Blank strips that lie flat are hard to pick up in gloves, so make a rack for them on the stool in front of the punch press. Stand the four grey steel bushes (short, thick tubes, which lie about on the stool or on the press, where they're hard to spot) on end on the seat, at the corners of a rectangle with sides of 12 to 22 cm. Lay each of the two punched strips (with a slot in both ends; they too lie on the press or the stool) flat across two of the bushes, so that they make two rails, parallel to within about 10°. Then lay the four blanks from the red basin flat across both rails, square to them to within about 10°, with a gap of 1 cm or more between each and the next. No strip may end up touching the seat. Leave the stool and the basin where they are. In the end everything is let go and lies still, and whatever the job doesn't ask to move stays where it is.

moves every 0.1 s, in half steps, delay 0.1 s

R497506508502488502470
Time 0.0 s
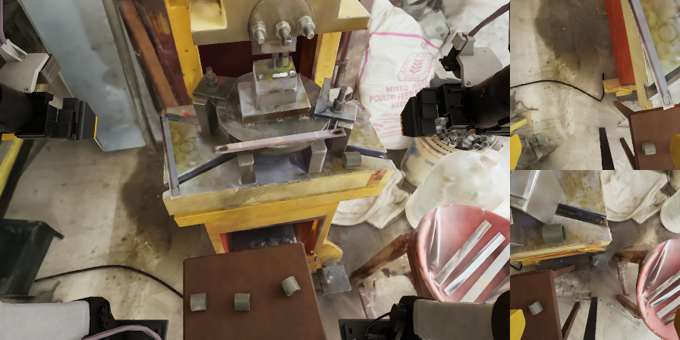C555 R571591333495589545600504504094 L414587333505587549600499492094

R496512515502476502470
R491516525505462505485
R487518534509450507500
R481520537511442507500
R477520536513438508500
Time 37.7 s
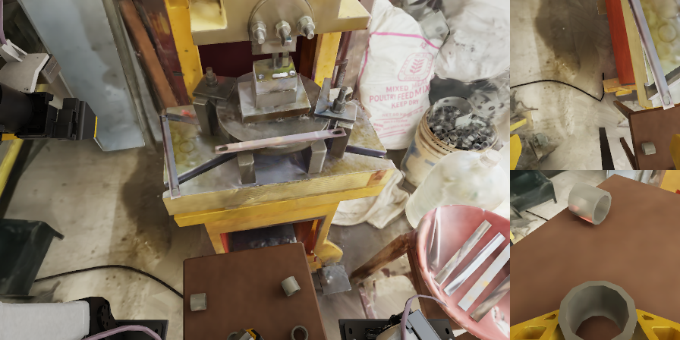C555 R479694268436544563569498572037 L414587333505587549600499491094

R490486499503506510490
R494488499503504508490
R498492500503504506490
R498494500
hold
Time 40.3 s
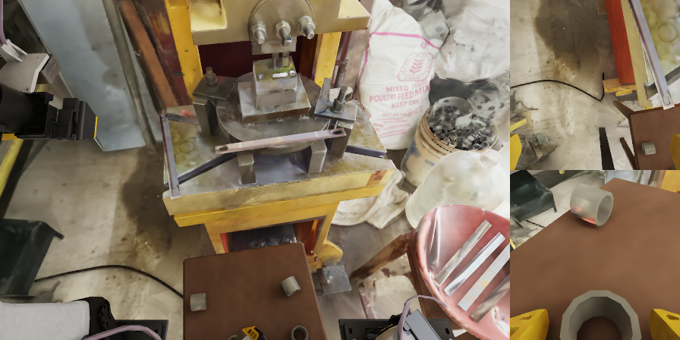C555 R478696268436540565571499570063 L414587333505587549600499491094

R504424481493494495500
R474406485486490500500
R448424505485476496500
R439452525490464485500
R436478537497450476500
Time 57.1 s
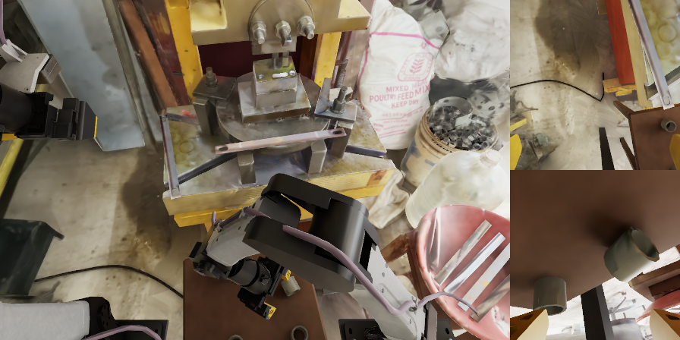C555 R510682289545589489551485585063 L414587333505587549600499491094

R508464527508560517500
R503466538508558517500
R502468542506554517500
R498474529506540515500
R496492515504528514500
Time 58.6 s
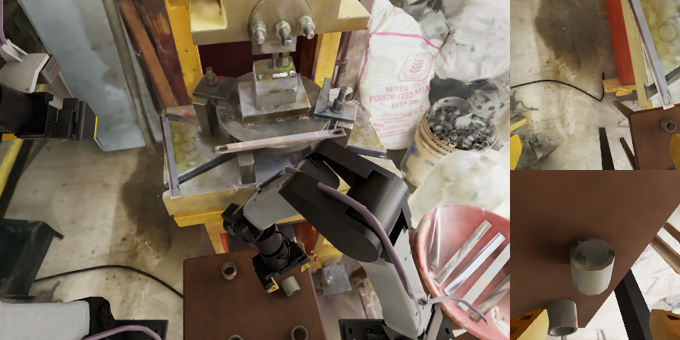C555 R515684297528594478586486550063 L414587333505587549600499491094

R501502494
R501502496
R499502496
R501502496
hold
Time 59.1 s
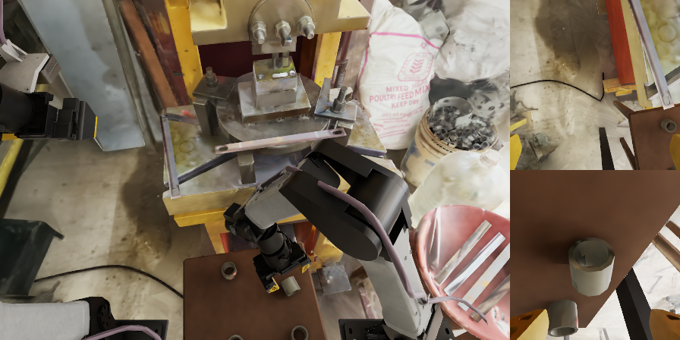C555 R515684297527593477586487549063 L414587333505587549600499491094

hold
hold
hold
hold
R498504502
R496510503502504500500
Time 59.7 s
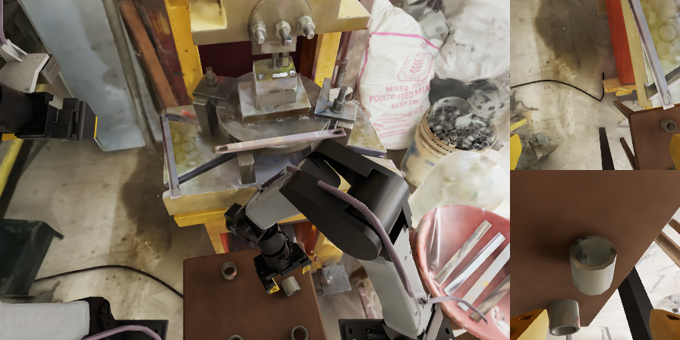C555 R515684296527593476587487548063 L414587333505587549600499491094

R498510502
R500514500
R500516498500504498500
R500514498
R502514498
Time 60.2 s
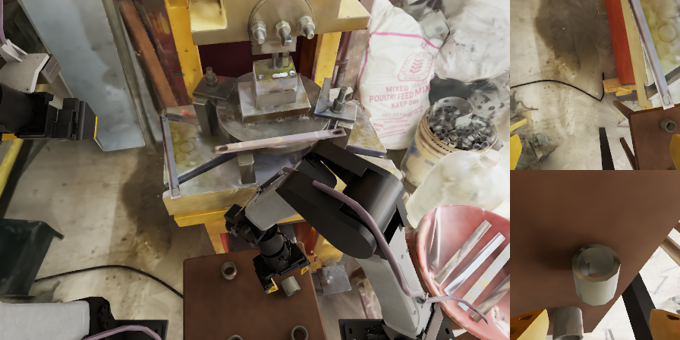C555 R514686297526594477588487546063 L414587333505587549600499491094

R502516498
R504516497
R507516495
R507516495
R505514495
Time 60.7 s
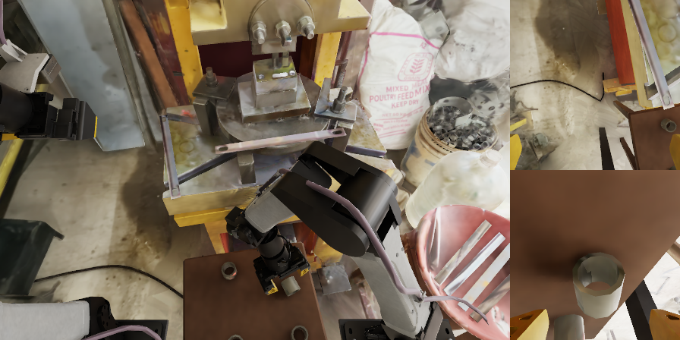C555 R515689296526594477588487545063 L414587333505587549600499491094

R505514495
R505516495
R505514495
R505516495
R505516495
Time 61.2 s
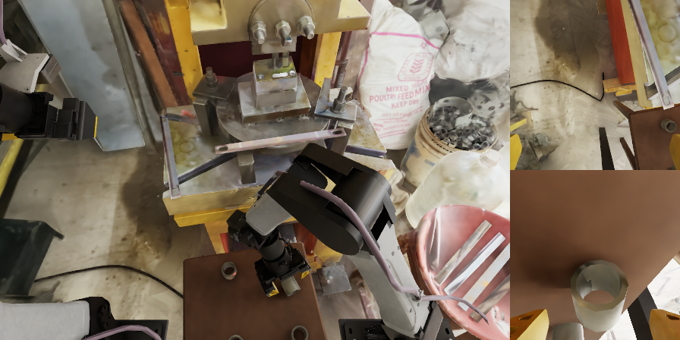C555 R515692296526594477588487545063 L414587333505587549600499491094

R505514495
R507514495
R505516495
R505514495
R507516495
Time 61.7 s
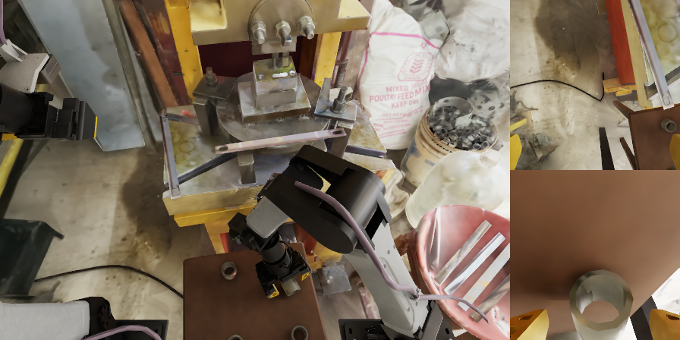C555 R516695295525594477588487545063 L414587333505587549600499491094

R505516495
R505514495
R505510495
R504506497
R502504498
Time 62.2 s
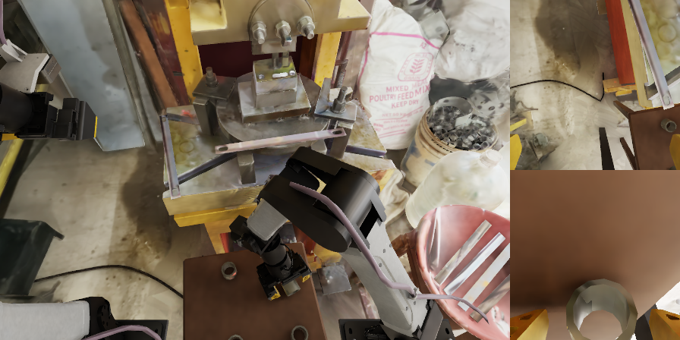C555 R516697295526594476588487545063 L414587333505587549600499491094

R502502498
R504502497
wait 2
R500502500498500500460
R500500500500500500460
R498500500500500500460
R496500499498500502464
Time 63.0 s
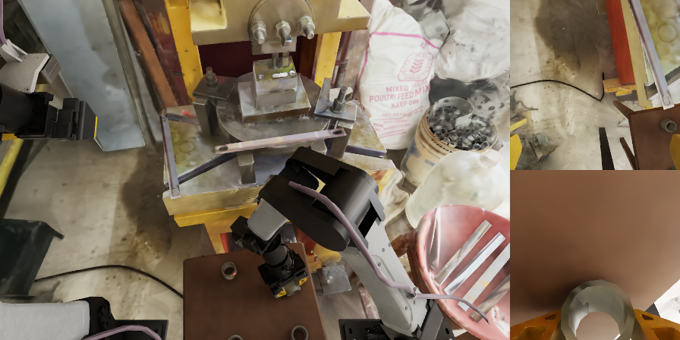C555 R517697295527593476588486545037 L414587333505587549600499491094

R496500501498500502464
R496500501498500502464
R496500499
R496500499
R496500499
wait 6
R489490508503500504490
R480480515507500509490
R480450513507500509490
R482422513507500509490
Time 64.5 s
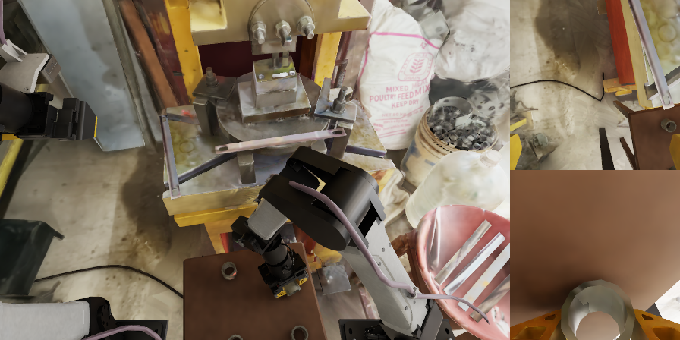C555 R517697295526593475589487544037 L414587333505587549600499491094

R483402521517502508490
R487404526529502508490
R492436527541506506490
R501464524549510503490
R508486527555514501490
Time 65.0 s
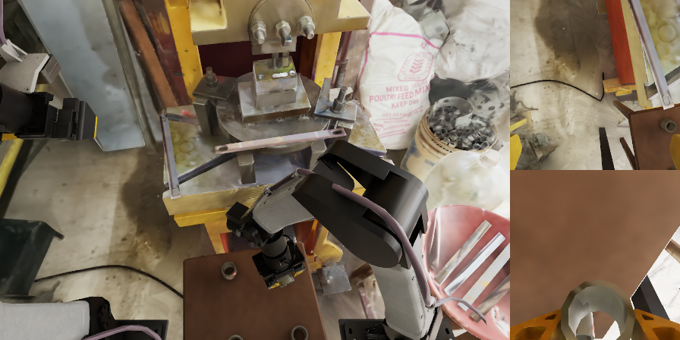C555 R512684297516597484591492541037 L414587333505587549600499491094

R513490533559518500490
R511486537561520502490
R511484539563522503490
R511482539563522503490
R513478539565522501490
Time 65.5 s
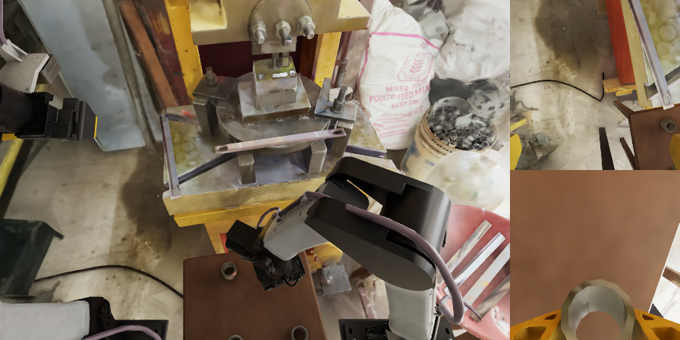C555 R510687300509599513594487530037 L414587333505587549600499491094

R514476541565522503490
R512474543567522505490
R514472544568524507490
R516472542568524507490
R522476541568524507490
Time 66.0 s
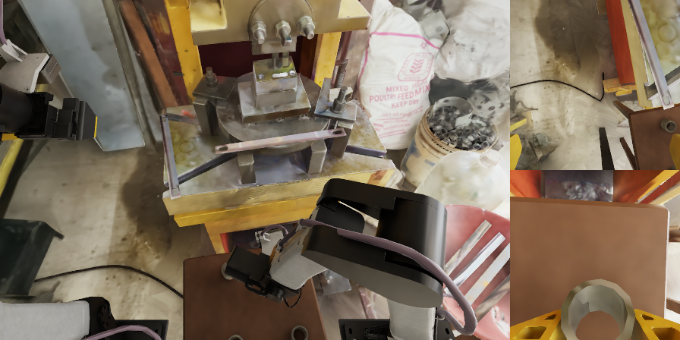C555 R509687305505590543598486517037 L414587333505587549600499491094

R527480539565524505490
R535478538565524503490
R533474538567524505490
R531470536570524507490
R533468534570524507490
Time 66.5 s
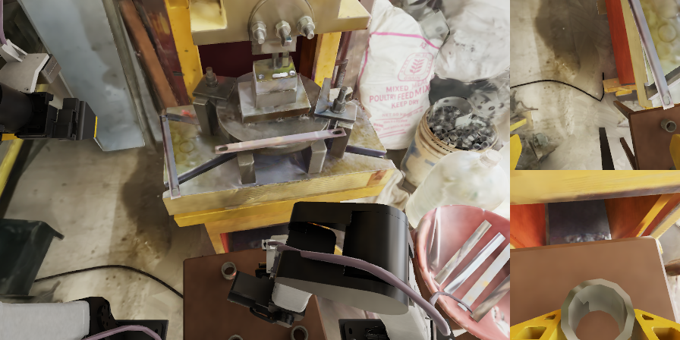C555 R509688310504572569600492503037 L414587333505587549600499491094

R532480530568522507490
R530490528562518508490
R527490523551514505490
R521486517539510503490
R512484514530508500490
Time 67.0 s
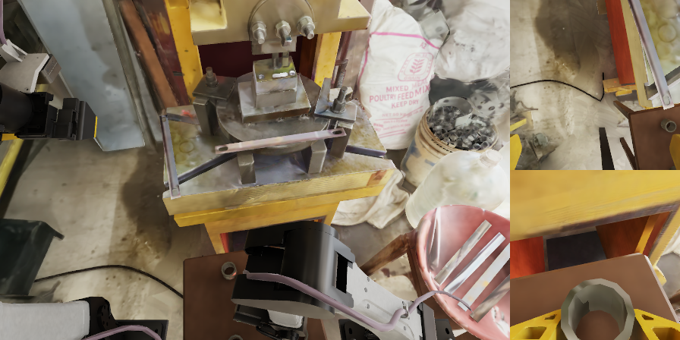C555 R512691314507552585600498494037 L414587333505587549600499491094

R506486511524506501490
R502486512522506501490
R499486510522504501490
R499488510520504501490
R501488510520504501490
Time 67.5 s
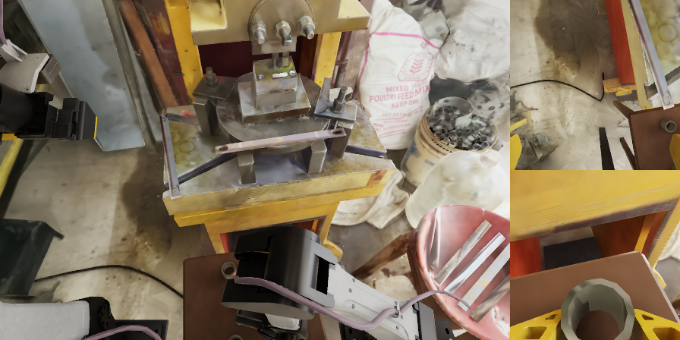C555 R513695314508548587600498492037 L414587333505587549600499491094

R501484510520504501490
R501478510520502501490
R501476510518504502490
R503476508516504500490
R503476508514504498490
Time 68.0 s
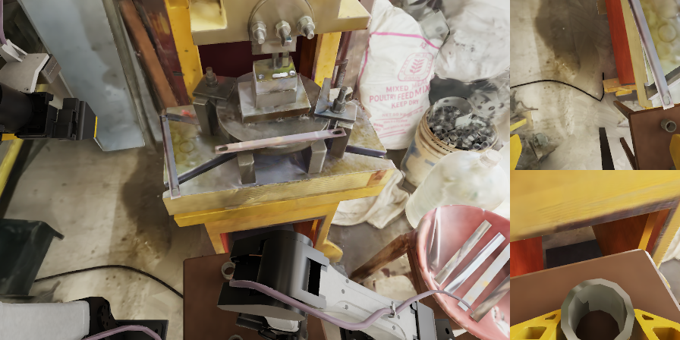C555 R513696315507546588600500492037 L414587333505587549600499491094

R503476508514502498490
R501476508514502500490
R503480506512502498490
R501484504510502499490
R501488504506500499490
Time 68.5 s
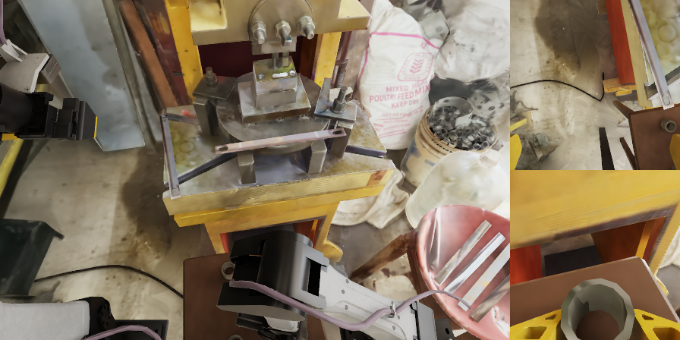C555 R514694315509542590600499491037 L414587333505587549600499491094

R496492503
R498496500
hold
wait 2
R496504501
R496508499
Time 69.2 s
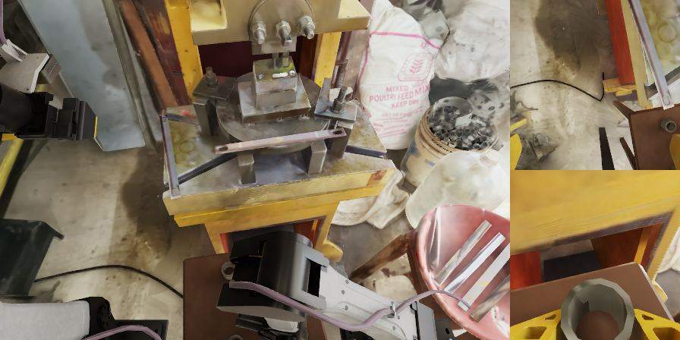C555 R514693316509540591600499490037 L414587333505587549600499491094

R496514499
R496520499
R498524498
R504528497
R506524497
